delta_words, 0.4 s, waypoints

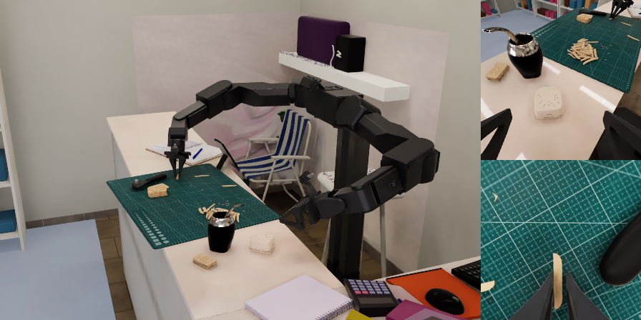R -256 756 1908, -2 93 -38, -100 -1 3, 13. L 146 646 1324, -78 43 46, 50 0 86, 99. Camera 772, 0 34 94, 100 0 0

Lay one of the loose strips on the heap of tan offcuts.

R right 2 down 2 ccw 1 close 13 L right 0 cw 1 open 1
